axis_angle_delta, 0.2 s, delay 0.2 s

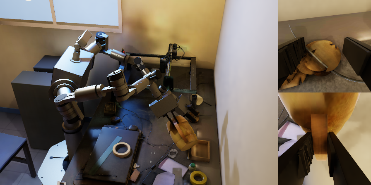R 584 -254 218, 56 -25 -79, 82 32 48, 19. L 732 30 38, 78 -22 -59, -27 -96 0, 64. Camera 510 -1498 1265, -9 82 -56, 99 10 0

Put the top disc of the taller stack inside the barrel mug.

right position: 0.0 0.0 0.0; rotation: 0.75 0.05 -0.65 0.1; gripper: 0.0
left position: 0.1 0.0 -0.4; rotation: 0.89 -0.15 0.42 0.3; gripper: 5.9
